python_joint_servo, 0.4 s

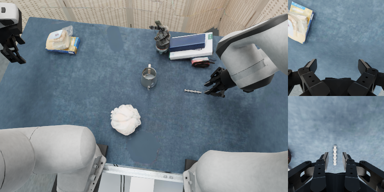R joints -9 4 6 -156 48 149 -4, 369 -229 67, -1 39 -92, -100 -2 0, 30. L joints 13 -14 27 -147 9 134 53, 332 524 221, 0 0 -100, -91 -41 0, 85. Camera -1 -1 815, 36 6 -93, 16 -99 0
right.servo_j([-0.161, 0.073, 0.102, -2.724, 0.845, 2.607, -0.074])
right.gripper.move(0.030)
left.servo_j([0.232, -0.247, 0.466, -2.562, 0.156, 2.333, 0.931])
left.gripper.move(0.085)

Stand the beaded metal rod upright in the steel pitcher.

right.servo_j([-0.178, 0.086, 0.088, -2.717, 0.849, 2.598, -0.099])
